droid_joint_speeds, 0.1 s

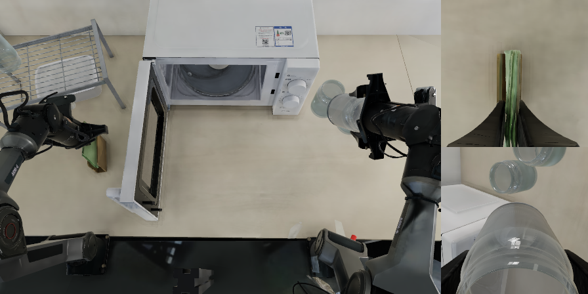R joints -24 62 -60 22 63 54, 269 -329 280, 57 10 -82, -81 -12 -58, 75. L joints 5 82 -48 0 49 -5, 274 328 124, 20 4 -98, 19 -98 0, 8. Camera -47 -48 866, 38 2 -93, 1 -100 -2

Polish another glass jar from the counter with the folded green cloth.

[0.46, -0.25, 0.09, -0.05, -0.24, 0.43, 0.66, 0.02, -0.14, -0.36, -0.05, 0.45, 0.03, 1.00]
